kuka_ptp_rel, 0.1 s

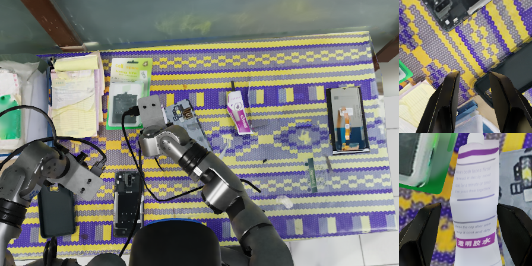R joints -73 11 30 48 79 49 -61, 322 73 20, 39 7 -92, 19 -98 1, 51. L joints -86 103 -81 -14 -14 -18 -78, 203 233 120, -8 -11 -99, -81 59 0, 28. Camera 109 -22 937, 21 -1 -98, -4 -100 0

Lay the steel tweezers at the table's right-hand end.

R: PTP_REL {A1 0.08, A2 -0.18, A3 -0.45, A4 -0.79, A5 0.56, A6 0.49, A7 -0.87}
R: GRIP(51.9)
L: GRIP(29.5)
